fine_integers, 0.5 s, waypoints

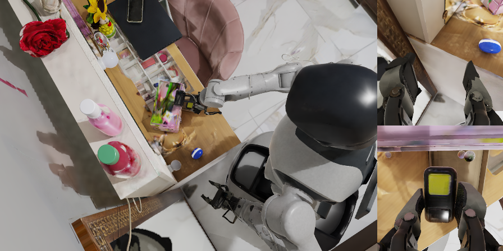R 462 -41 62, 34 12 -93, 32 -95 -1, 41. L 227 270 112, 94 0 -34, 0 -100 0, 57. Camera 285 322 1508, 10 -18 -98, -88 -48 0
46199,-4072,6171,-29815,-4943,-5551,4120,22709,27002,11230,-25647,-58,-18091,5740

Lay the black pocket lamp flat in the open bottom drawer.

47312,-6300,6356,-29889,-4925,-5576,0,22701,27008,11203,-25643,-61,-18099,5852
